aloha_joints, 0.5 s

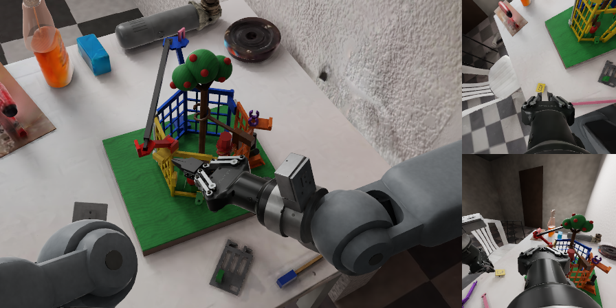R joints -7 51 -68 126 71 -4 57, 463 60 234, 80 49 -34, 52 -85 -1, 0. L joints 144 29 -75 -128 -130 26 -60, 363 252 95, 29 11 -95, -31 -93 -21, 19. Camera 66 184 845, 51 -28 -81, -38 -92 8
[2.522, 0.506, -1.317, -2.228, -2.271, 0.450, -1.048, 0.19, -0.123, 0.892, -1.193, 2.194, 1.244, -0.078, 1.000, 0.00]

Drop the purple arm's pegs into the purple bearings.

[2.473, 0.416, -1.270, -2.176, -2.569, 0.500, -1.044, 0.19, -0.123, 0.892, -1.193, 2.194, 1.244, -0.078, 1.000, 0.00]
